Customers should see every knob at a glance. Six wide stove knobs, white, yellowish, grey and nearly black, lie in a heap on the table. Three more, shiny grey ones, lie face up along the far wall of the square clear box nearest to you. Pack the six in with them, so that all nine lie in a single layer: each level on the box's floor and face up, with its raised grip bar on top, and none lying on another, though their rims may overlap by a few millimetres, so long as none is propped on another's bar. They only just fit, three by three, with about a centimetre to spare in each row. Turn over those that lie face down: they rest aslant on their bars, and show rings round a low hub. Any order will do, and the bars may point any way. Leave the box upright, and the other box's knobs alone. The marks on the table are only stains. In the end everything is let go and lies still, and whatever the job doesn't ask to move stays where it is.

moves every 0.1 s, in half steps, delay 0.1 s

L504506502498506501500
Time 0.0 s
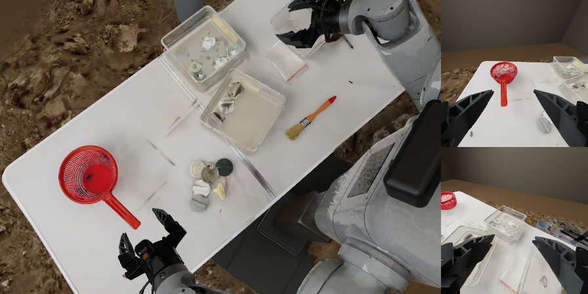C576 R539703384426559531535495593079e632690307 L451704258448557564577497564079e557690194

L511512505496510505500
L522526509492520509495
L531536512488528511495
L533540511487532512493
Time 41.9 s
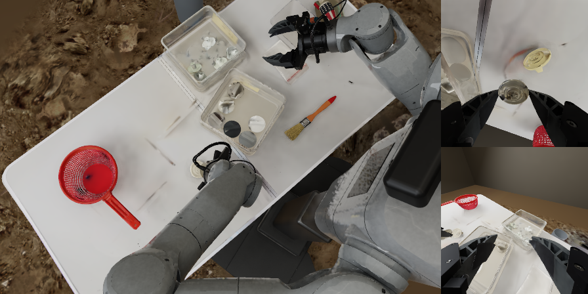C576 R527708368416553514516500599066e633690303 L489747297476593528458517411055e470636227

R465524442494478509492 L507464530521502485490
R462526438494476509493 L509462536524502482490
R470520452495480506500 L507470530519500486490
R470518452494478509492 L505470531521500485490e507508455
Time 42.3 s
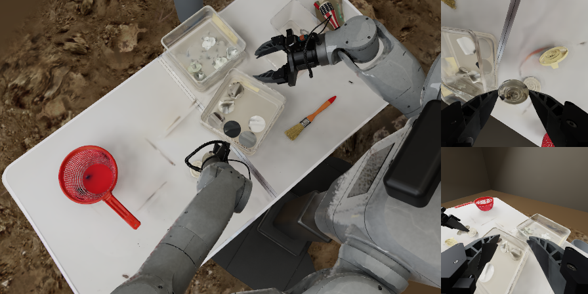C576 R520712357412548498500504600058e632690303 L491740302488590542460534415055e470635217

R463518446494472512493 L510466537527504480490e509510448
R476516463496480508500 L505476524519500486490
R476512468498480507492 L503480520519500486490
R471514457495474511492 L510472530526502478490
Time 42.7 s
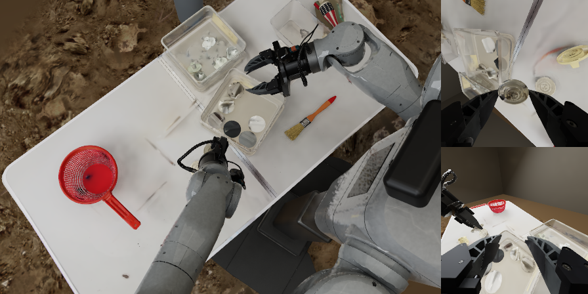C576 R514715348411542483484506599050e630691307 L493735308499583556463551422055e471636210

R467516452495468514489 L504472529528502477490
R471516457495468514493 L504474529529502479490
R474514465494468512489 L503478525529502476490
R476512471495470511492 L503480520528502477490
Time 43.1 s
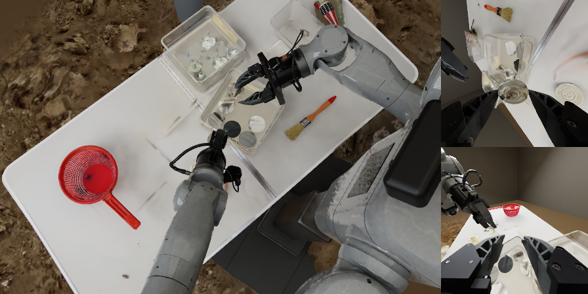C576 R509718338413532462462507592037e626693313 L496729314514569571472572436055e473638204

R485506486498482507495 L495490511515498487490
R488504487496482508495 L497492510517500485490
R487506482495476511495 L502484516524502482490
R489506488499482508500 L496494508516500488490e507524492
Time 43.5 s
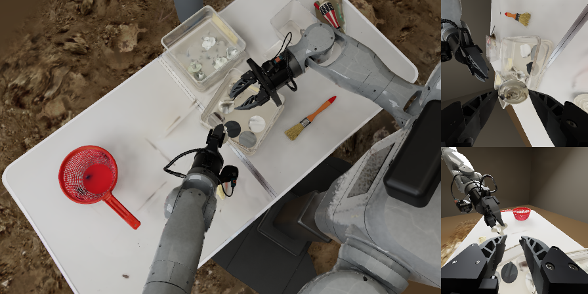C576 R506719334419525447447507585029e620694319 L496726318523554581482584449055e474641203

R490502493499482508500 L500494507518502487490e508526494
R493502490496478508500e477492554 L501488512523502483490
R491504494498480507500e481488559 L498496507517500485490
R495506496499478508500 L500494507518502484490
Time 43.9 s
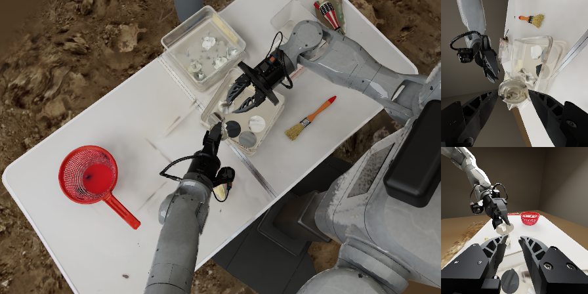C576 R504720331426519436435505576027e614694327 L497724319529540587490592461055e475646202

R496504491495472511500 L500492510523502481490
R493502498498482507500 L498498507518500487490
R493498500499480508500e469482555 L498500504519502486490
R498498497497472512500e454476566 L501494504526504478490
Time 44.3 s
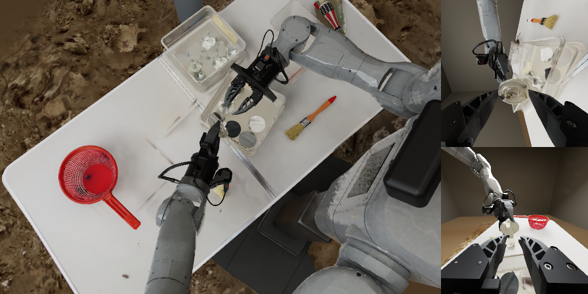C576 R504720330436512424424502565027e608693334 L497722321534523591501597475055e476651205

R501506504499480506500 L498502504526502478490
R496502505 L500504503526502478490
L498502501520502483490
Re511482529 L497506500513500491490e514532512
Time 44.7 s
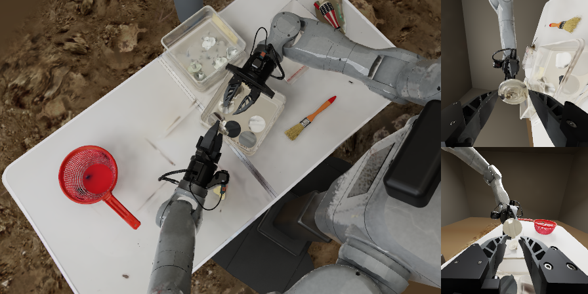C576 R504721330444509418417500556027e603690342 L498721321538499592517598494055e478659211

Re511482529 L497502502505500496490e510518500
R504506502
L497496502
hold
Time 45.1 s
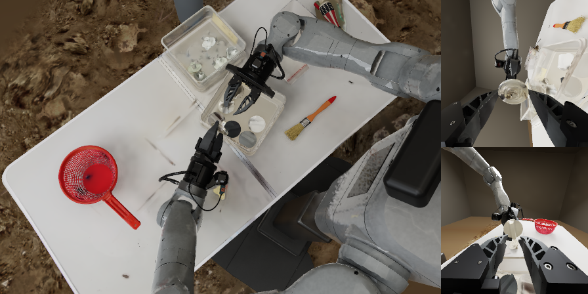C576 R504721330444509417417500556027e604688344 L497722321538495592520598497055e479662212

hold
hold
hold
hold
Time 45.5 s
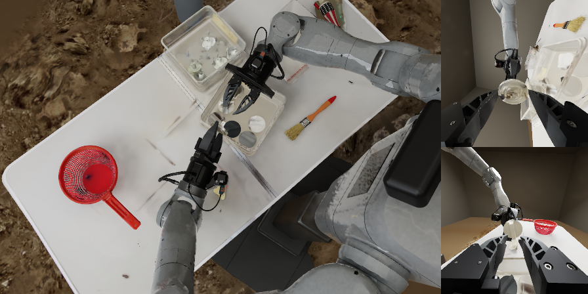C576 R504720330444509418417500556027e604688345 L497722321538495592519598497055e479662212

hold
hold
R496502491500500503500
R493504483502500506500
R488504474501498512500
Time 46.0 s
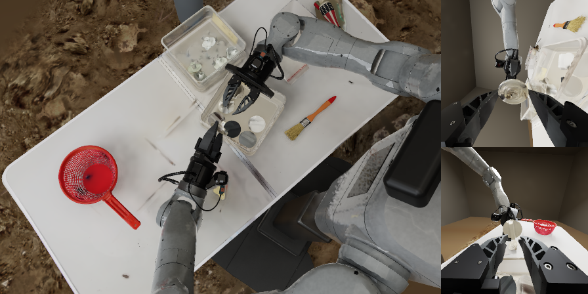C576 R503721329444509418418498557027e604688345 L497721321538495592519598497055e479662212

R489502471501496514500e494494512
R490504473501496512500e496490518
R494506482505496506500
R494502485502498509500
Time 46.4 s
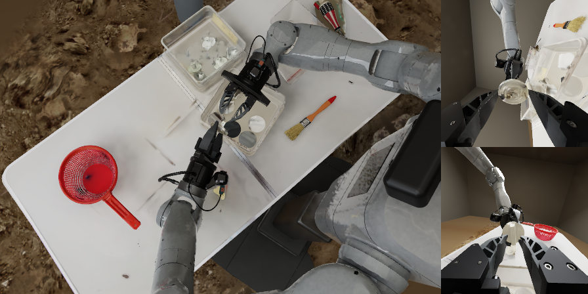C576 R501721324444505417417490555027e602688346 L497721321538495592519598497055e479662212

R493500488500498510500
R493500488500498510500e491492512
R495498489502498509500e491488519
R497504490503496508500
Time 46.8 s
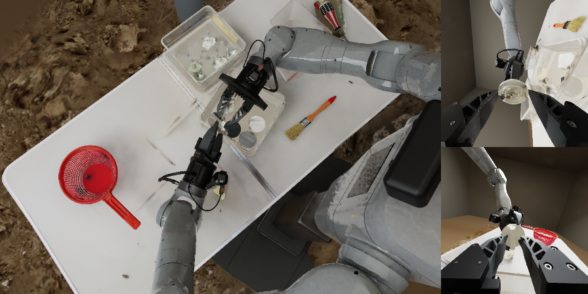C576 R499721322445501417418484554027e601687346 L497721321538495592519598497055e479662212

R496502491502496509500
R497500492
R498500497500500500473e498492511
R500500497500500500473e501492512
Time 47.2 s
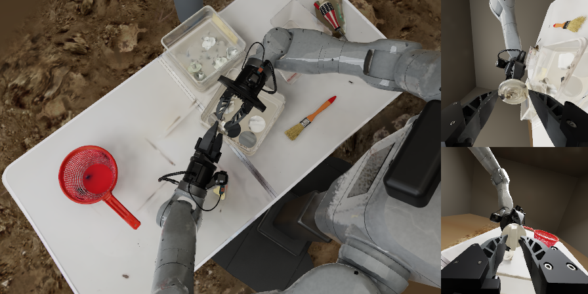C576 R499721321446499416418480553014e599687347 L497721321538495592519598497055e479662212

R503500498500498500486
R500500500500500500492
R499500498500500500492
R499500498500500500492
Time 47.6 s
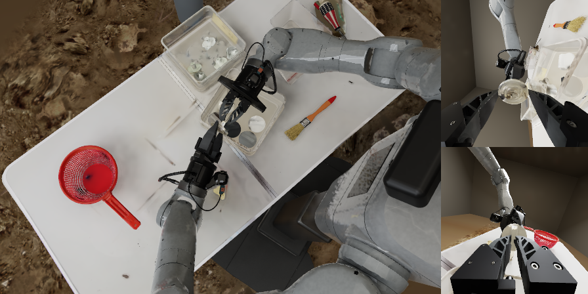C576 R499721321446500416417480553009e599686348 L497721321538495592519598497055e479662212

hold
hold
hold
hold
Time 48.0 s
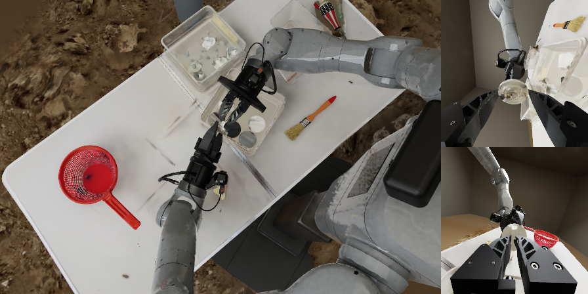C576 R499721321446500416417480553009e599686348 L497721321538495592519598497055e479662212

L500500500500500500515
L500500500500500500515
L500500500500500500512
hold
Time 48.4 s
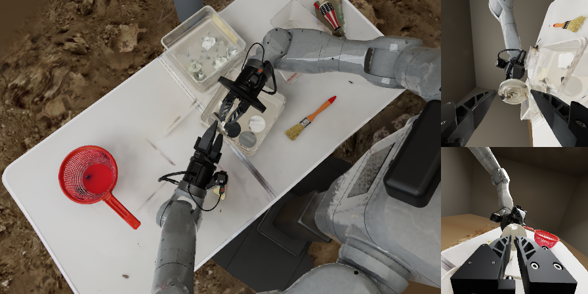C576 R499721321446500416417480553009e599686348 L497721321538495592519598497068e479662212

hold
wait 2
R507500510 L497500492
R513500518504498499492 L494500482
R529508533514496495492 L485506466495498504500
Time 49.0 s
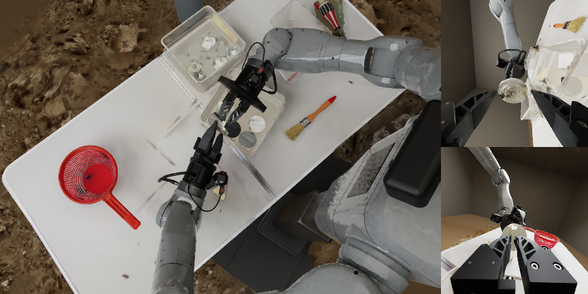C576 R500721321447500415417479552009e600685349 L497721320538495592520598497069e479662211

R541514542524494492492 L481508457489496505500
R550518541532490489492e534456550 L478520457478494511500
R552520537533488488492e535450551 L480526463471494514500
R552522531538486487492 L480528470469492515500
